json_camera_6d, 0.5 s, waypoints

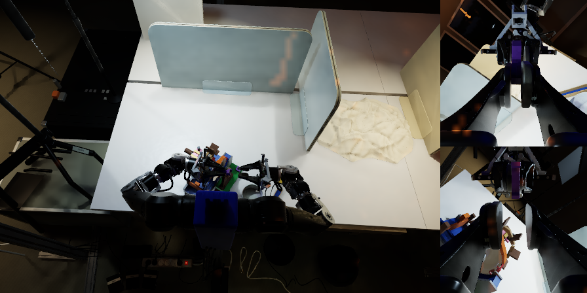R 84 100 1058, -100 -6 -3, 7 -93 -36, 24. L 12 95 1050, 96 15 -22, -6 93 36, 10. Camera 1278, 1 -48 -88
{"right": {"position": [0.084, 0.100, 1.058], "rotation": [0.007, 0.360, -0.933, 0.072, -0.931, -0.359], "gripper": 0.024}, "left": {"position": [0.012, 0.095, 1.050], "rotation": [-0.264, 0.327, -0.907, -0.064, 0.933, 0.355], "gripper": 0.010}}

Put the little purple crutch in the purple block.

{"right": {"position": [0.056, 0.097, 1.056], "rotation": [-0.011, 0.352, -0.936, 0.063, -0.934, -0.352], "gripper": 0.024}, "left": {"position": [0.011, 0.095, 1.050], "rotation": [-0.264, 0.328, -0.907, -0.064, 0.932, 0.356], "gripper": 0.000}}
